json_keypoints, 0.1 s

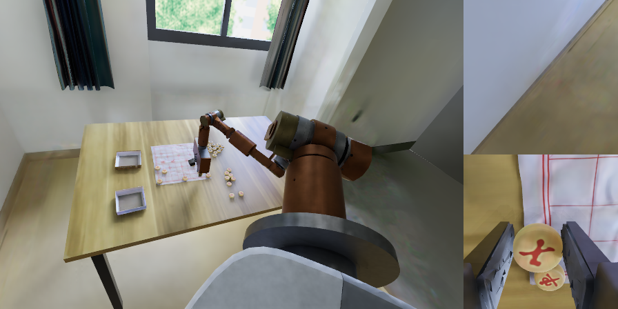R 526 -712 45, 0 0 -100, 71 -70 0, 22. L 611 471 -73, 65 2 -76, 2 -100 -1, 84. Base. Head -62 45. Camera 140 -46 778, 27 -74 -61, -87 -46 17
{"right": {"points": [525.9, -711.8, 165.3, 510.9, -696.9, 45.3, 541.1, -726.5, 45.3]}, "left": {"points": [533.1, 469.4, 18.5, 611.4, 419.4, -73.5, 609.8, 523.4, -72.7]}, "base": [0.0, 0.0, 0.000], "head": [-1.077, 0.785]}

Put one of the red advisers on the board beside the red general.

{"right": {"points": [545.5, -693.0, 161.1, 534.5, -681.8, 41.1, 557.9, -702.8, 41.1]}, "left": {"points": [532.9, 469.8, 18.7, 611.3, 420.2, -73.2, 609.5, 523.2, -72.5]}, "base": [0.0, 0.0, 0.004]}
